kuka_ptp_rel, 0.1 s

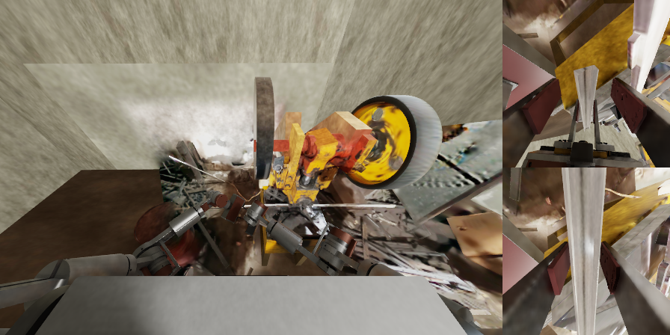R joints 135 -106 -144 -44 0 76 -10, 496 -44 8, 43 -17 -89, 78 -42 46, 30. L joints -110 -98 131 -66 -31 60 -89, 530 44 32, 12 -54 -83, 80 -44 40, 55. Torso joints 168. Base. Camera 58 0 886, 74 0 -68, 0 -100 0

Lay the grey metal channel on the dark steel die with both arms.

R: PTP_REL {A1 0.15, A2 0.04, A3 0.03, A4 -0.05, A5 -0.03, A6 0.00, A7 -0.01}
R: GRIP(15.4)
L: PTP_REL {A1 -0.06, A2 -0.17, A3 0.00, A4 0.44, A5 -0.01, A6 -0.29, A7 0.11}
L: GRIP(55.1)
